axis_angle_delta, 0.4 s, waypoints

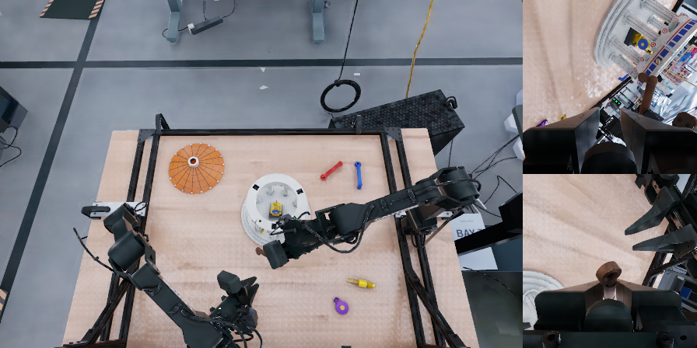R -125 -9 170, -22 66 -72, -39 62 68, 13. L -191 45 139, 68 -58 -45, 66 22 71, 22. Camera -265 1 1040, 41 3 -91, 1 -100 -2

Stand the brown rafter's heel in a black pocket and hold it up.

right position: 12.8 0.6 3.1; rotation: 0.18 -0.98 0.05 20.1; gripper: 0.0
left position: 5.1 0.6 1.0; rotation: 0.69 0.72 0.08 27.4; gripper: 2.2
